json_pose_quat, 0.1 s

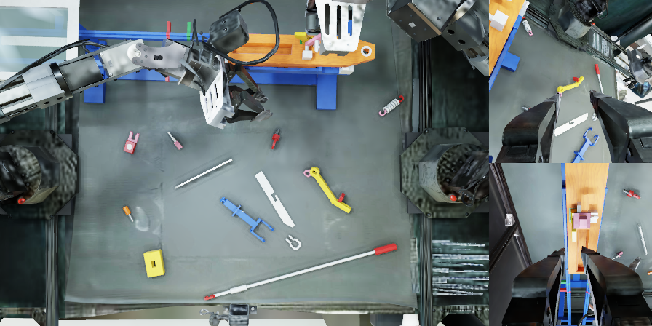R 239 -119 287, 3 11 -99, -100 3 -3, 15. L 116 -46 240, -23 -86 -46, -78 -12 61, 32. Camera 10 -13 839, 2 0 -100, 0 -100 0
{"right": {"position": [0.239, -0.119, 0.287], "rotation": [0.048, -0.698, 0.714, 0.027], "gripper": 0.015}, "left": {"position": [0.116, -0.046, 0.240], "rotation": [0.500, 0.735, -0.436, 0.141], "gripper": 0.032}}

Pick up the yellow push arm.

{"right": {"position": [0.239, -0.118, 0.285], "rotation": [0.045, -0.698, 0.714, 0.027], "gripper": 0.014}, "left": {"position": [0.087, -0.055, 0.234], "rotation": [0.464, 0.719, -0.497, 0.144]}}
